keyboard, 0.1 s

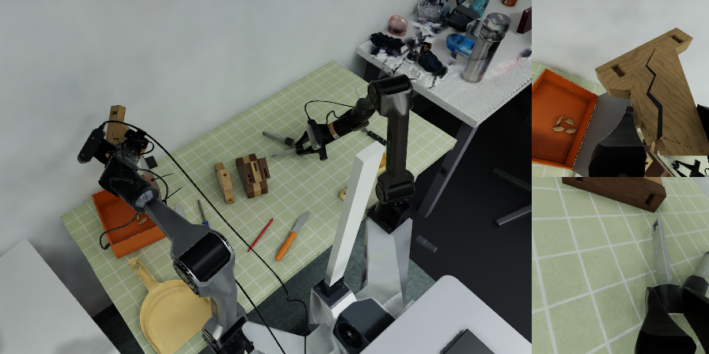R 117 1118 978, -75 66 2, -27 -34 90, 28. L -340 817 714, -19 56 81, 57 -60 56, 64. Camera 1147, 0 79 61, 100 0 0

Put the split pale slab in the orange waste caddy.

R> a2 f1 s1 x11 L> a7 f11 s5 k2 e1 j2 x11
